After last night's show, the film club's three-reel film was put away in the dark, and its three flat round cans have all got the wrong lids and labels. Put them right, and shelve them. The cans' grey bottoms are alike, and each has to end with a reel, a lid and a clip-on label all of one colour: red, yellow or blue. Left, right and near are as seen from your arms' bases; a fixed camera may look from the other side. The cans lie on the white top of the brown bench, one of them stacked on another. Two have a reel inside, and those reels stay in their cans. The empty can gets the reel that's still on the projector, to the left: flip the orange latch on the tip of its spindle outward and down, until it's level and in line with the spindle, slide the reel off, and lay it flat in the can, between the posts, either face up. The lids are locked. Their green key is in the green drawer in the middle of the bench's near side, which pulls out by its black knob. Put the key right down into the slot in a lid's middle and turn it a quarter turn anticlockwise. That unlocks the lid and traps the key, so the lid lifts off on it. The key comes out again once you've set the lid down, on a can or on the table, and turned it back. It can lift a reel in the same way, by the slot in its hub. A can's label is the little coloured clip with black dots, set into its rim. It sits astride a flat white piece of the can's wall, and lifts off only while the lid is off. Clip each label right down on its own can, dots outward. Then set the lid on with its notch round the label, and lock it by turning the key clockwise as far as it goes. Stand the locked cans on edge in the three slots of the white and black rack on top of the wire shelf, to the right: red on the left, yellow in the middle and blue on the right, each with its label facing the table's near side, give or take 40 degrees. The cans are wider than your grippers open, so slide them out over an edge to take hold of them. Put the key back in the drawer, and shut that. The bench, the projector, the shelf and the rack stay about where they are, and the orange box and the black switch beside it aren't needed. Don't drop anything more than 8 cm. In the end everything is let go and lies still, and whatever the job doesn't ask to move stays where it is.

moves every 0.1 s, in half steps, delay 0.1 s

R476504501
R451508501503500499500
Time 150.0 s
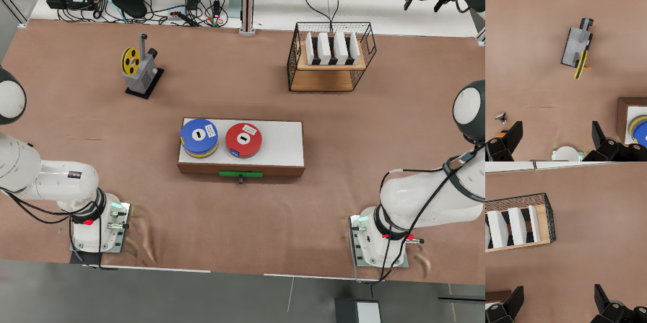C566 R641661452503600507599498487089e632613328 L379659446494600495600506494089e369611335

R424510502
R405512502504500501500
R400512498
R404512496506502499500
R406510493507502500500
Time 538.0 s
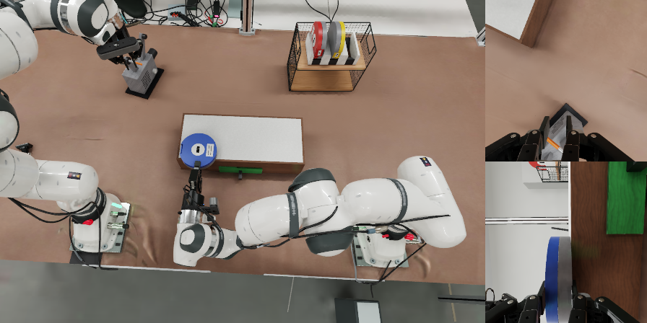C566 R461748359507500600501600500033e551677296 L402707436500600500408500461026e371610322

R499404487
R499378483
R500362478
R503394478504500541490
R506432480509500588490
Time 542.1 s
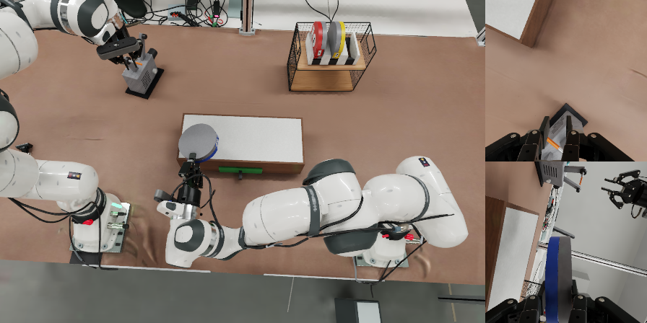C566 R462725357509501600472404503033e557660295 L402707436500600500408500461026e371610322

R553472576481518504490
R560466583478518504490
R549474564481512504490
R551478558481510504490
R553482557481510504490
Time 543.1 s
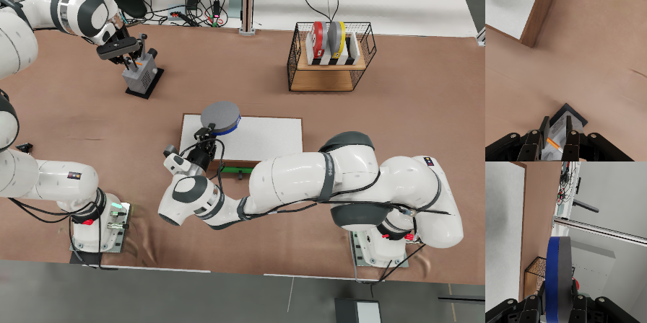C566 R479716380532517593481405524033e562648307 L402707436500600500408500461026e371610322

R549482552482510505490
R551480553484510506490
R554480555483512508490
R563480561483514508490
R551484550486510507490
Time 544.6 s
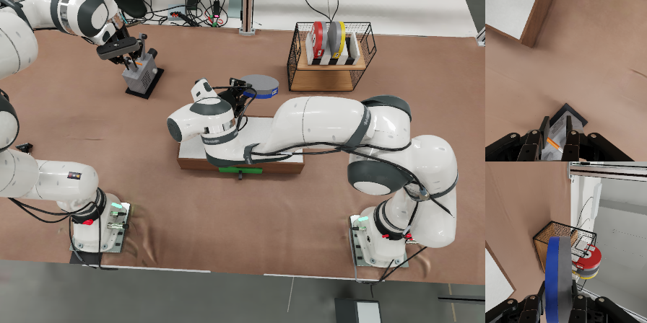C566 R509703410559541569504413549033e574635322 L402707436500600500408500461026e371610322

R576478541484516516490
R562480534487512513490
R566476534488512514490
R571476535487514516490
R579476536486518517490
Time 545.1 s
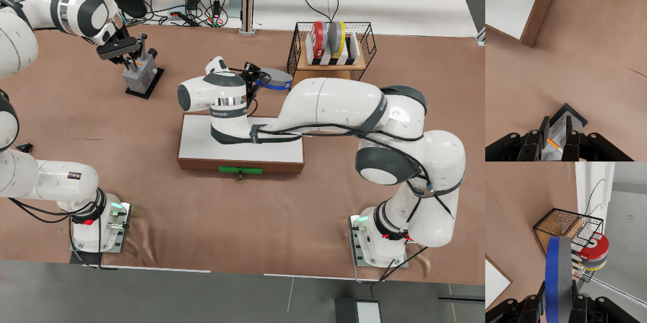C566 R521699417565550558515417554033e579631326 L402707436500600500408500461026e371610322

R565480529490514515490
R569478529489514517490
R573478527489516517490
R582476528488518518490
R568480524492514516490
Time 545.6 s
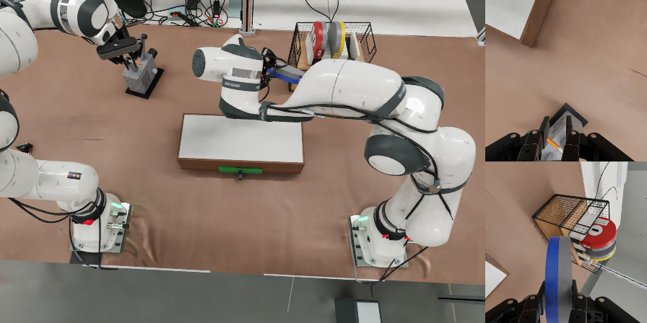C566 R533695423567559545529424557033e585628329 L402707436500600500408500461026e371610322

R572478522492516519490
R576478519491518521490
R585476520490520522490
R567480515492514519490
R570478513494516520490
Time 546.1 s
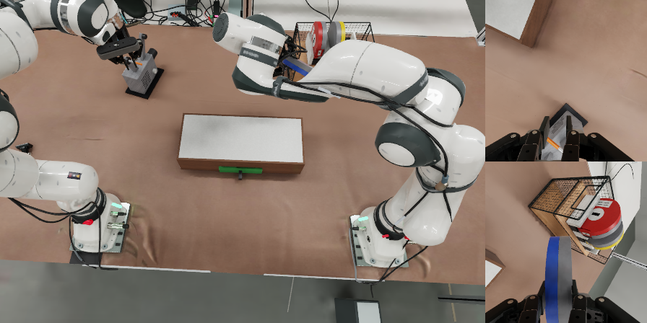C566 R547691428566568531545431557033e592624331 L402707436500600500408500461026e371610322

R574480511493518522490
R580478513493520524490
R591476515494524527490
R597474514494526527490
R589476511496524528490
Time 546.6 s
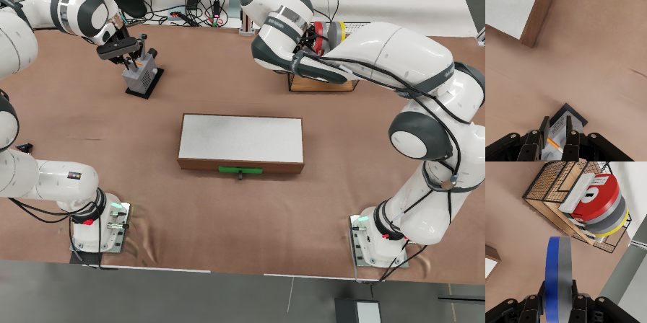C566 R561687432561578517561441553033e600621332 L402707436500600500408500461026e371610322

R588478505497524529490
R587480503498526532490
R575482502500522529490
R578482502502524530490
R581482501502524533490
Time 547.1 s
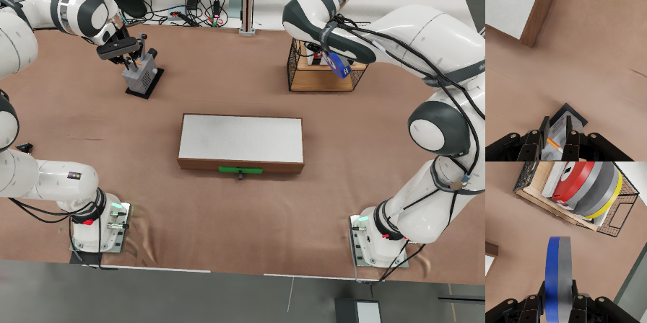C566 R578682434549587503578454543033e609617332 L402707436500600500408500461026e371610322

R569486500504522529490
R575486499507524533490
R577486496508526534490
R565488493509522530490
R569486490511526531490
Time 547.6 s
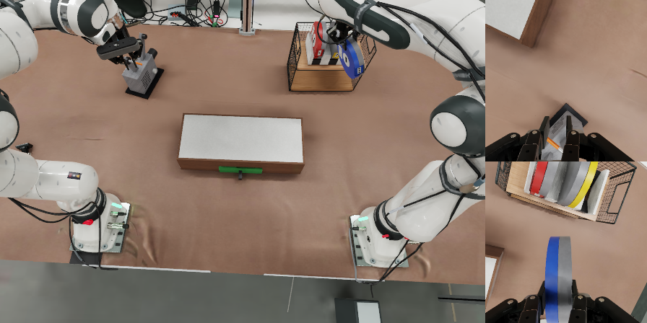C566 R592679435533594496590469529033e619614328 L402707436500600500408500461026e371610322

R573484488513530535490
R555488489512526529490
R559490501512528532490
R562492512514532533490
R548496518513528528490
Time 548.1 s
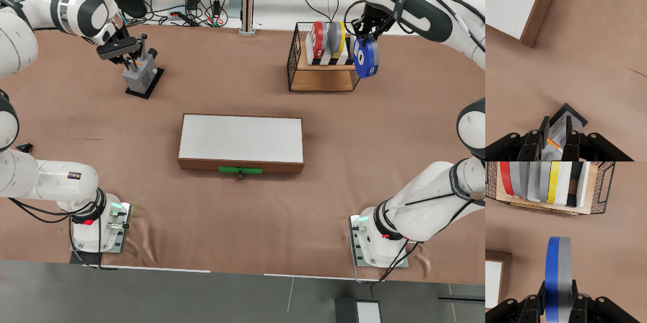C566 R606676435516599495598485515033e629612323 L402707436500600500408500461026e371610322

R538502540512524522490e508500496
R525508560511518517490e486504522
R518512582508514513490
R512514575507510507490
R505516590505508503490
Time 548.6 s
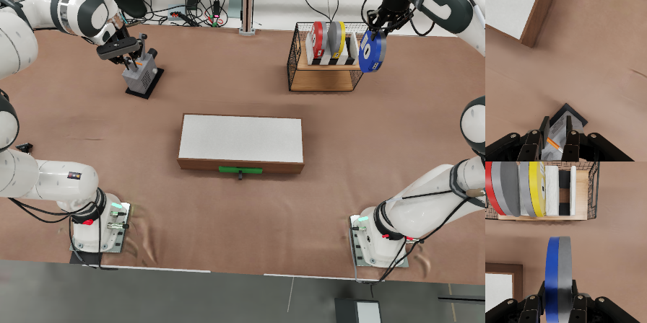C566 R614677441501600497600499502033e631612324 L402707436500600500408500461026e371610322

R498516600504504501490
R497516613
R501512597504504498490
R506516600504504498490
R508518599
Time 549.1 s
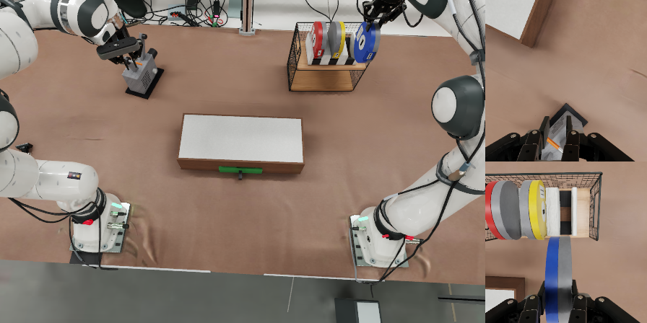C566 R613680455500600498600500501033e624616337 L402707436500600500408500461026e371610322

R510518605
R512514583
R513520578
R511522570
R512522565
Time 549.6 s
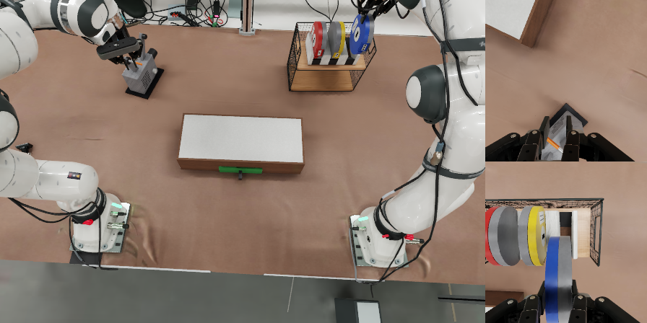C566 R613685469500600499600500501033e618624350 L402707436500600500408500461026e371610322

R513518552
R513516545
R513514538
R511512534
R513510530
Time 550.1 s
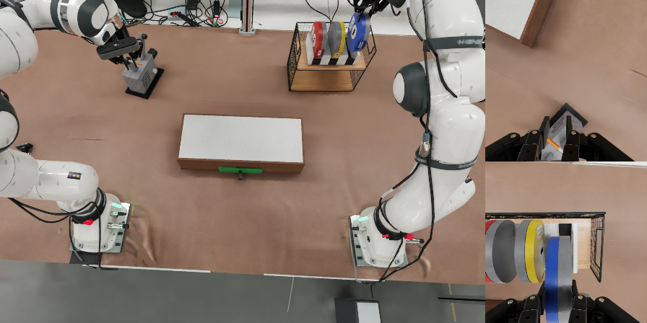C566 R613689477501600499600499502033e616630357 L402707436500600500408500461026e371610322

R513510528
R513510528
R513510528
R512510525
R513506521
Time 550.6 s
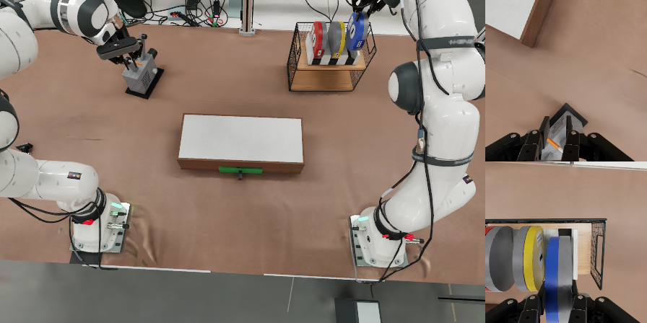C566 R613692480502600499600498502033e616632361 L402707436500600500408500461026e371610322

R513502516
R513498513
R512498511
R512498511
R512498511
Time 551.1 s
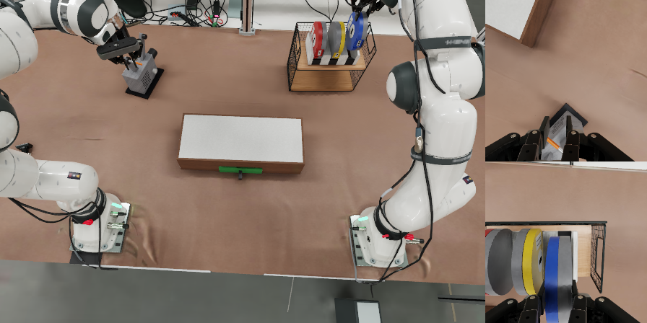C566 R613692481502600499600498502033e616634362 L402707436500600500408500461026e371610322

R512500508
R508500506
hold
R496500502
R493500500
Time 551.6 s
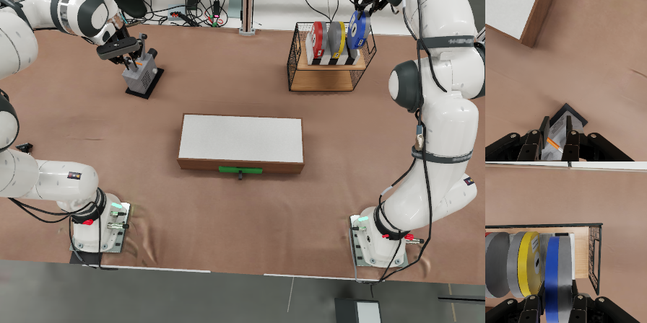C566 R615692482500600499600500500033e617634363 L402707436500600500408500461026e371610322

R496500499
hold
hold
hold
hold
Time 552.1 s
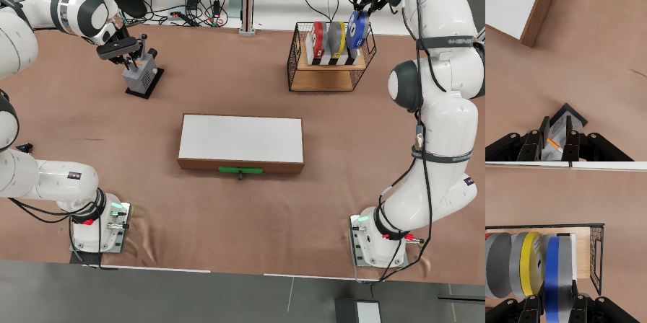C566 R614692482500600499600500500033e617635363 L402707436500600500408500461026e371610322

R503500502499498497490
R506502506
R506506506
R507512507
R508516506
R508520506
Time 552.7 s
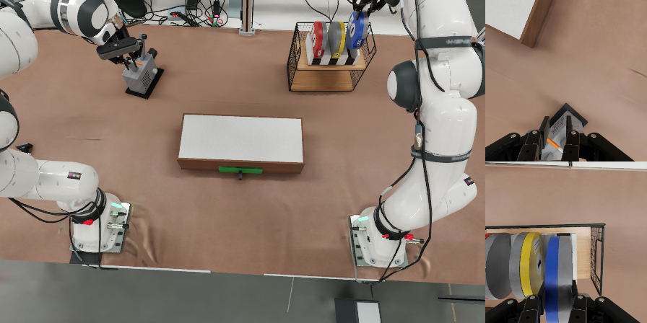C566 R614693483500600499600500500033e617635364 L402707436500600500408500461026e371610322

R508516506
R508522506
R508528506
R508532506
R508538506
R508544506
R507548507
R500500500500500500490
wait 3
R503494502
R506488506501498498490
R506488506
R507492507
R508496506
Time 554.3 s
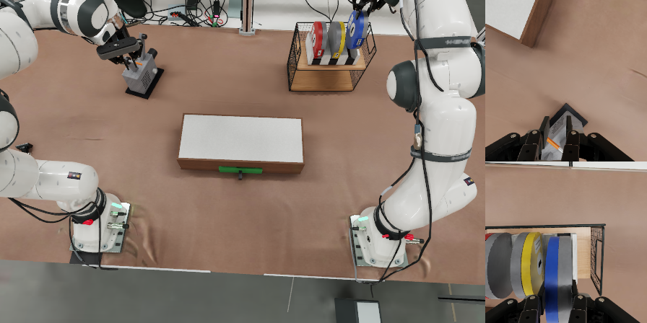C566 R613692483501600499600499500033e617635364 L402707436500600500408500461026e371610322

R509500504
R509500504
R508500503
R508500503
R506500502
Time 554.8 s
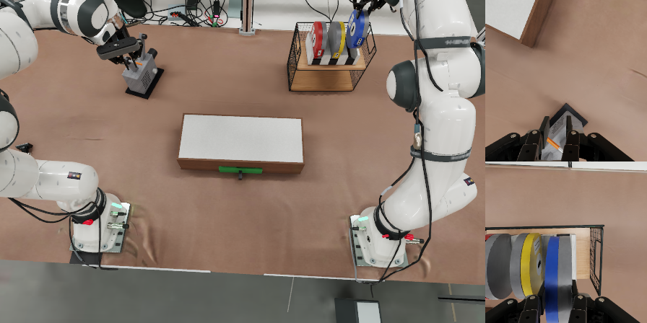C566 R614692483501600499600499500033e617636364 L402707436500600500408500461026e371610322

hold
hold
hold
hold
R501504498
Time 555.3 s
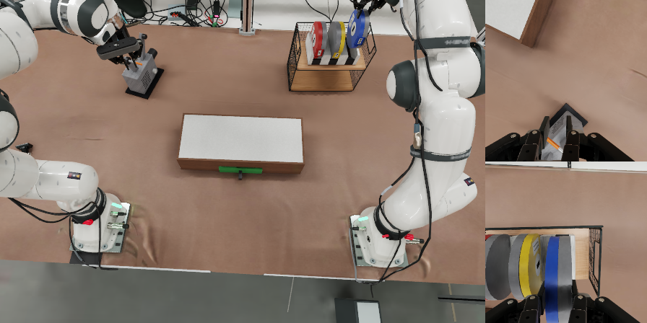C566 R614692483501600499600499500033e617636365 L402707436500600500408500461026e371610322

R501508498502498501490
R501512498
R501516498
R501522498
R500524500
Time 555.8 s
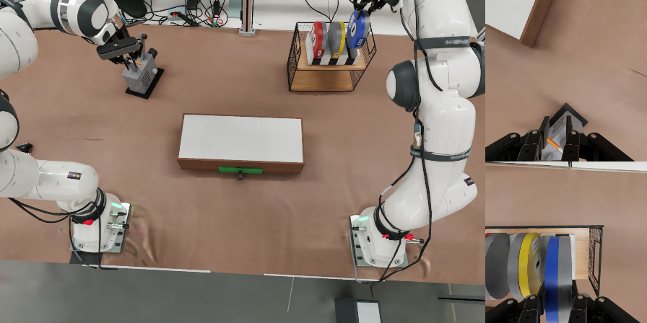C566 R615693483501600498600499501033e617636365 L402707436500600500408500461026e371610322

R499522502
R497522501
R494522501
R494522501
R494526501
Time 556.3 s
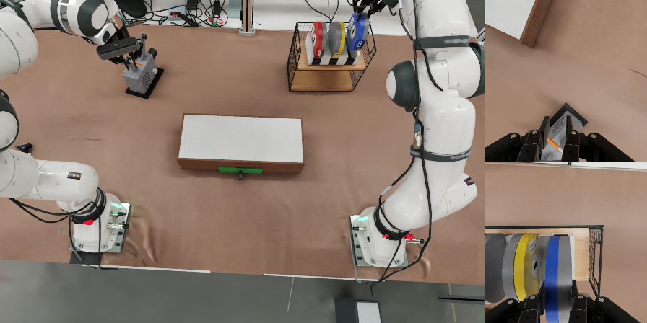C566 R615695483501600498600499501033e617636365 L402707436500600500408500461026e371610322

R496528499
R496528499
R496528499
R496526499
R496524499
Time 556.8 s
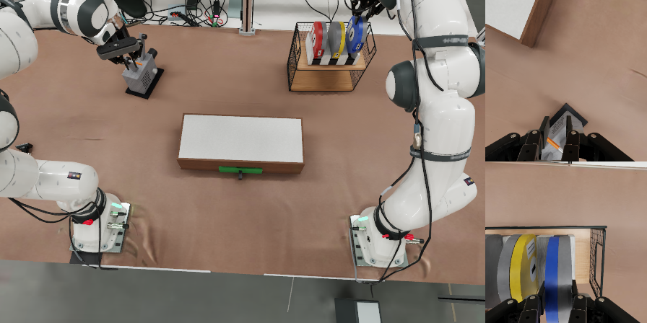C566 R615699484501600498600499501033e617636365 L402707436500600500408500461026e371610322

R496524499
R496526499
R496526499
R496528499
R496528499
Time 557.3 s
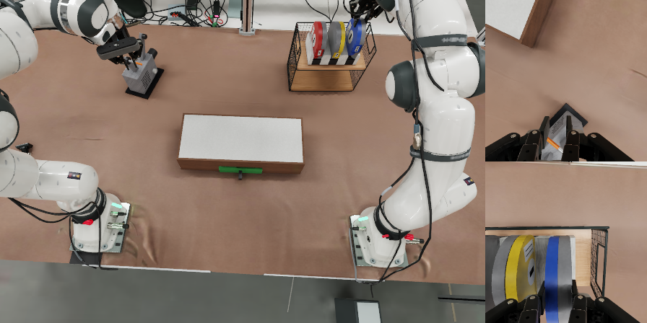C566 R615702484501600498600499501033e616636365 L402707436500600500408500461026e371610322

R496526499
R496528499
R496528499
R496524499
R496526499
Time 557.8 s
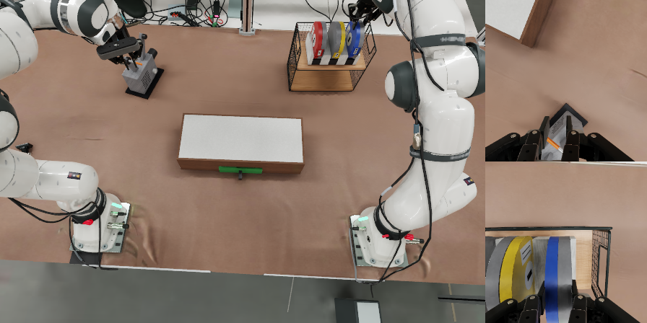C566 R615705484501600498600499501033e616636365 L402707436500600500408500461026e371610322

R496526499
R496522499
R496520499
R496520499
R496520499
R496520499
R496520499
R496520499
R496520499
R496520499
R498512499
R500504500
R500504500503500499515
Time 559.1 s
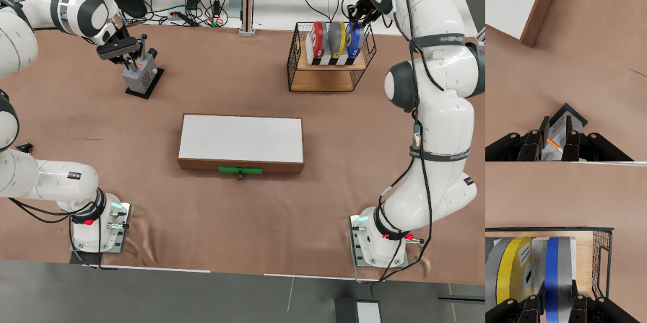C566 R615707484501600498600499501033e616636365 L402707436500600500408500461026e371610322

R500504500503500499515
R500504500503500499515
R500504500503500499510
R499504497
R499506494
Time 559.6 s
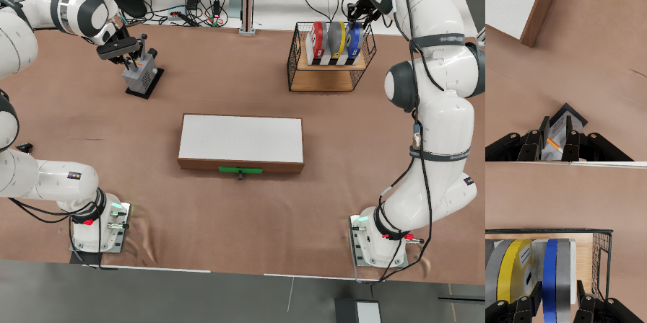C566 R615706485501600500600499501048e616636365 L402707436500600500408500461026e371610322

R500504493
R498502492
R498498492
R500494493
R502494494
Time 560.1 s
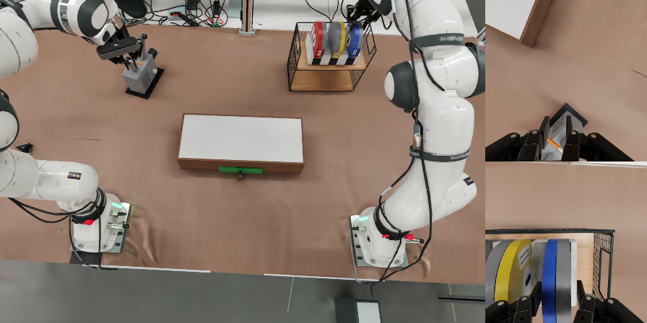C566 R615708485501600500600499501048e616636364 L402707436500600500408500461026e371610322

R502472497
R503454499
R503422488
R504398476
R503390445
